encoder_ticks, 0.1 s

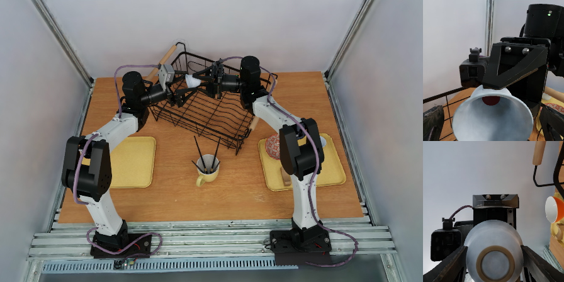R joints 21 123 98 27 -63 96, 475 34 290, 11 99 1, -9 2 -100, 44. L joints -13 108 75 34 54 -4, 469 58 291, 39 -92 1, -92 -39 6, 81. Camera -130 -22 951, 49 1 -87, -2 -100 -2
2285,3453,3162,2354,1328,3139,44,1904,3273,2898,2436,2661,2002,81

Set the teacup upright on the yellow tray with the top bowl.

2285,3453,3162,2355,1328,3139,30,1904,3273,2898,2435,2661,2004,82
